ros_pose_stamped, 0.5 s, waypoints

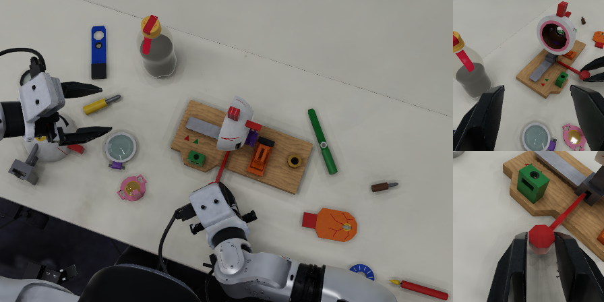R 243 18 31, 68 47 -57, 65 -74 17, 19. L 276 201 178, 51 -75 -43, -82 -57 2, 56. Camera 84 -55 941, 24 8 -97, 31 -95 0
right_pose: {position: {x: 0.2431, y: 0.0185, z: 0.0314}, orientation: {x: -0.814, y: -0.351, z: -0.455, w: 0.090}}
right_gripper: {position: 0.0195}
left_pose: {position: {x: 0.2759, y: 0.2008, z: 0.1779}, orientation: {x: 0.751, y: -0.388, z: 0.469, w: 0.256}}
left_gripper: {position: 0.0558}

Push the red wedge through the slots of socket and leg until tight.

right_pose: {position: {x: 0.2431, y: 0.0159, z: 0.0294}, orientation: {x: -0.814, y: -0.351, z: -0.455, w: 0.087}}
right_gripper: {position: 0.0000}
left_pose: {position: {x: 0.2759, y: 0.2007, z: 0.1780}, orientation: {x: 0.750, y: -0.389, z: 0.470, w: 0.256}}
left_gripper: {position: 0.0572}
